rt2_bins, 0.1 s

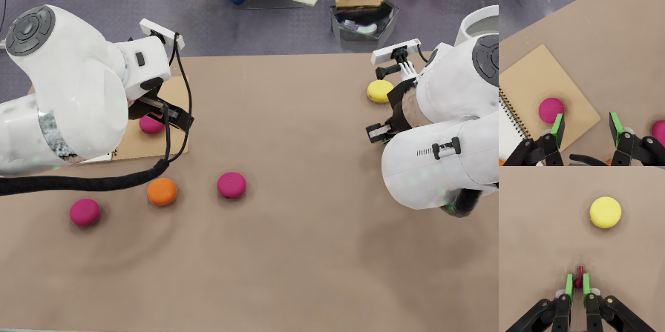R 582 -134 23, 46 19 -87, 39 -92 0, 16. L 578 243 66, 42 -23 -88, -47 -88 0, 63. Camera -12 18 694, 61 10 -78, 7 -99 -8

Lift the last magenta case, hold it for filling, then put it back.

0 128 128 132 128 128 128 254 118 116 129 129 130 135 60
